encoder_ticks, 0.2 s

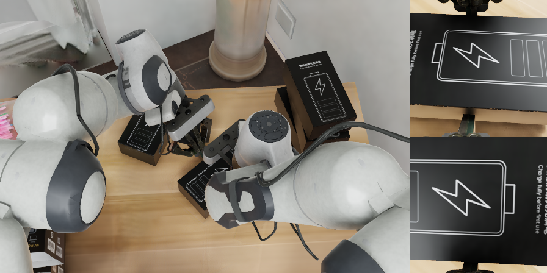R joints 39 17 -11 -140 15 161 -28, 451 -71 53, 7 7 -99, 67 -74 -1, 0. L joints -8 44 -11 -94 -25 117 136, 543 14 48, -42 -40 -82, -68 73 -1, 0. Camera 6 18 1166, 47 -1 -88, -2 -100 0
2494,2244,1922,455,2222,3878,1734,0,1960,2554,1922,981,1765,3383,3593,0

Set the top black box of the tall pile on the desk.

2498,2234,1930,448,2224,3902,1730,0,1957,2541,1920,963,1766,3383,3587,0
